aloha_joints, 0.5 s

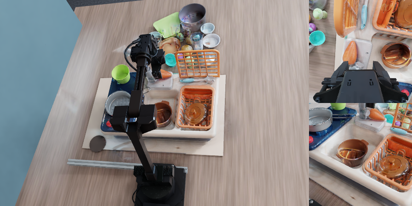R joints 3 11 -5 -1 82 84, 349 14 200, 3 3 -100, -99 -15 -3, 46. Camera -206 -242 976, 47 27 -84, 12 -96 -25
[0.055, 0.191, -0.083, -0.014, 1.429, 1.472, 0.82]

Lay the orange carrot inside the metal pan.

[0.049, 0.297, -0.182, -0.028, 1.438, 1.585, 0.83]
